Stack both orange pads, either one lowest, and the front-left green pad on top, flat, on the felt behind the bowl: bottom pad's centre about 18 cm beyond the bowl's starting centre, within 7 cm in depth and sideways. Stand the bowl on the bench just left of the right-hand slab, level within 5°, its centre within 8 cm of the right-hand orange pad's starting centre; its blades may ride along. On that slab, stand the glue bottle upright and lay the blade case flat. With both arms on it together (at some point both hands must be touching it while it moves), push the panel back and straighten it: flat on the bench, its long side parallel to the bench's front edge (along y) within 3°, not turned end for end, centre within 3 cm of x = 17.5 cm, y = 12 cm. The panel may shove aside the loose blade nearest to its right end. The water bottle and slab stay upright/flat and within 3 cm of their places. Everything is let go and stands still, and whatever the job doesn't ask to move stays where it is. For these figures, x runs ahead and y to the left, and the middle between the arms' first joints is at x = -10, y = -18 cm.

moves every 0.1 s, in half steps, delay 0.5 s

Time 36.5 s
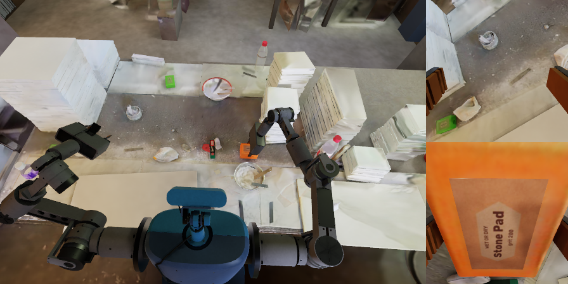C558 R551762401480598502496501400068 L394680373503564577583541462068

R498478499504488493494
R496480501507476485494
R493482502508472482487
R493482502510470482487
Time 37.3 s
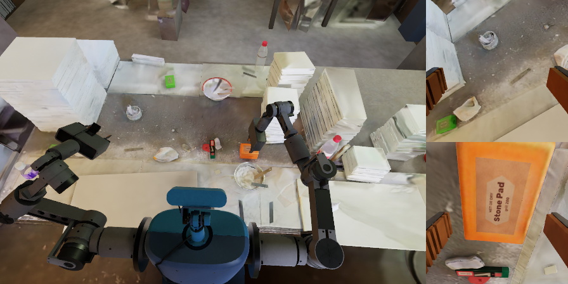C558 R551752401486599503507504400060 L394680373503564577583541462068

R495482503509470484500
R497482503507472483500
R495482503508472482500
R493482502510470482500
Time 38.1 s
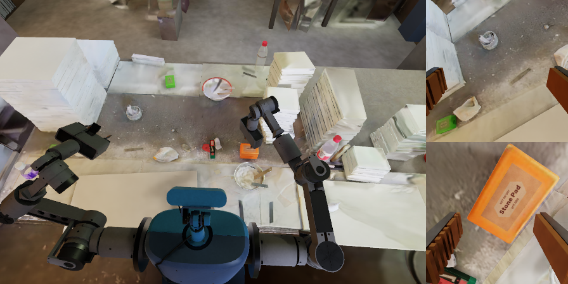C558 R549745402509598515550508414049 L394680373503564577583541462068

hold
R478510504503486497500
R418536508513448485500
R346558502524410476500
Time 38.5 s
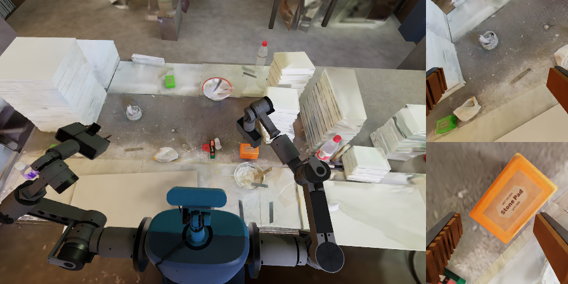C558 R549743402514597519559507420049 L394680373503564577583541462068

R297566480529390474500
R296554457527396479500
R354534456516430488500
R440514479506472495500
R489502494
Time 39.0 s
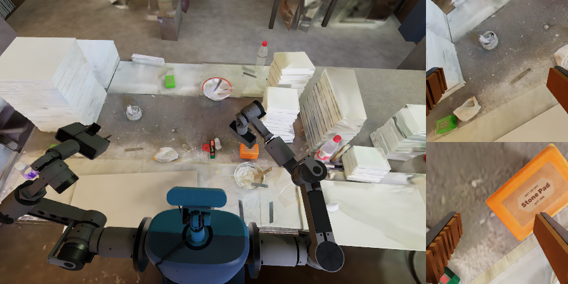C558 R537747403515594530579507439049 L394680373503564577583541462068

hold
hold
hold
R501512503497498501500
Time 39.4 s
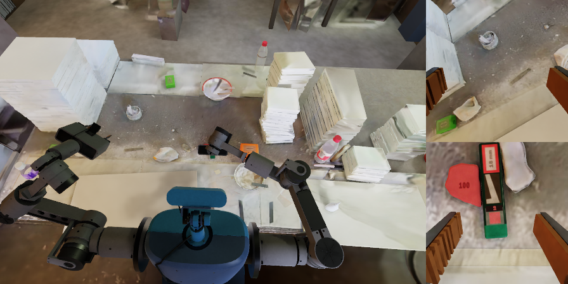C558 R503757397501587550600500497049 L394680373503564577583541462068

R501524503496496501500
R503528503494496500500
R503528503494496500500
R501528503494496500500
R501528503494496500500
R501522503
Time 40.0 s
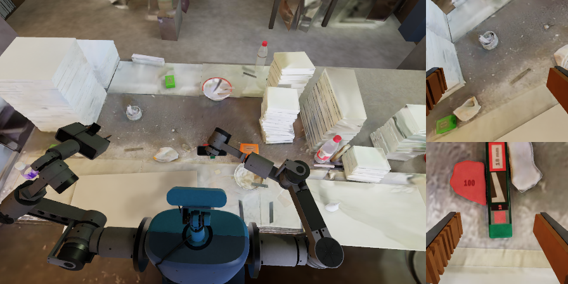C558 R502758397500587549600500499049 L394680373503564577583541462068

R501520504
R499518504
R499518502
R499514502
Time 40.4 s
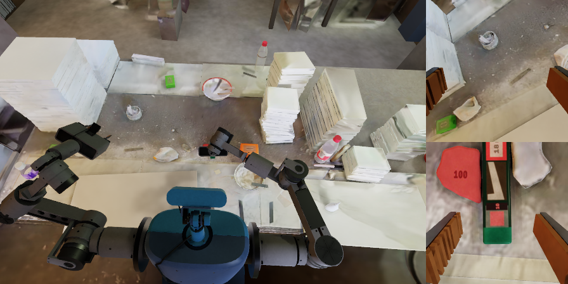C558 R503764398499589545600500502049 L394680373503564577583541462068

R499512504
R499506502500500500460
R500502500500500500460
R500500500500500500476
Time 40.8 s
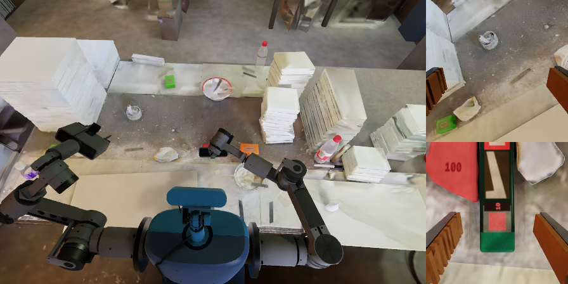C558 R503768398498590544600500503049 L394680373503564577583541462068

R500500500500500500476
R500500500500500500476
R500488500
R500476500
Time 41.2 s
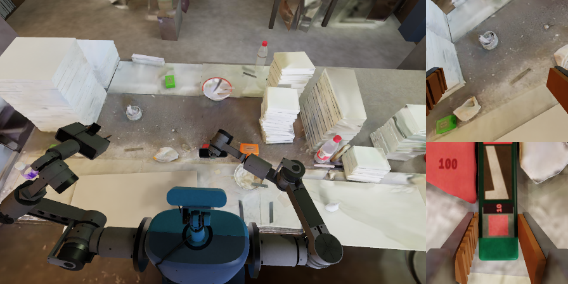C558 R503770399498590544600500502026 L394680373503564577583541462068

R500472500
R500472500
R500472500
R500472500
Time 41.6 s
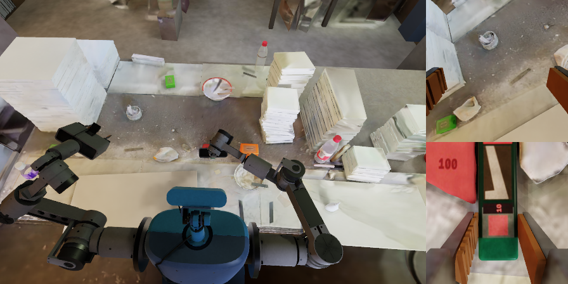C558 R503770399498590544600501503026 L394680373503564577583541462068

R504474495502496501490
R507476492506494502490
R509476492506494500490
R509476490506494500490
